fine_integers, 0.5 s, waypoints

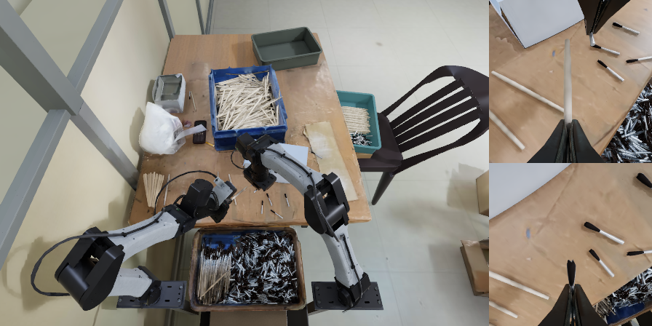R 349 -37 86, 0 0 -100, -70 -72 0, 4. L 286 71 99, 50 -56 -66, -74 -67 1, 6. Camera -98 -2 952, 54 2 -84, 1 -100 -2
34902,-3747,8568,-29060,11824,30,430,28622,7135,9860,23744,-10451,10642,561

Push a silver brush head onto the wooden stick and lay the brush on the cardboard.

35784,-4277,7609,-28372,13416,-133,0,28355,6024,7794,23651,-10790,10383,0
